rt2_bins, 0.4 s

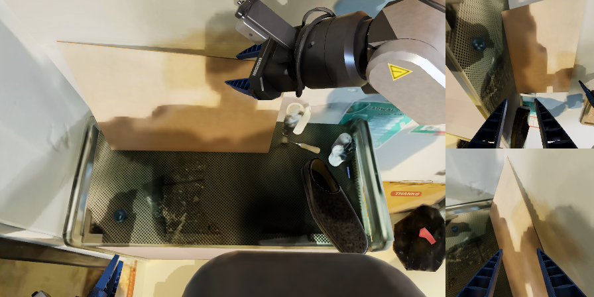R 473 0 356, 37 67 -65, 92 -35 16, 51. L 150 236 133, 94 -23 -24, 23 -9 97, 40. Camera 136 19 784, 39 1 -92, 2 -100 0

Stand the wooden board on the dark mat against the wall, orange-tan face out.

0 105 120 137 128 128 128 127 129 128 128 128 128 128 153
